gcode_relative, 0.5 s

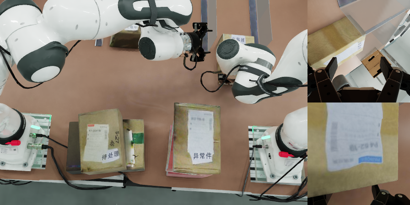R 236 -361 64, 9 -36 -93, -2 -93 36, 71. L 352 -217 188, 43 -67 -60, 81 0 59, 79. Camera -231 -14 1160, 31 0 -95, 4 -100 1

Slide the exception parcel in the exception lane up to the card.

T1 G91 G1 X51.2 Y-2.2 Z0.2 A1.9 B-3.5 C1.0 S71.5
T2 G91 G1 X-0.1 Y0.5 Z-0.4 A0.0 B0.0 C0.0 S78.6
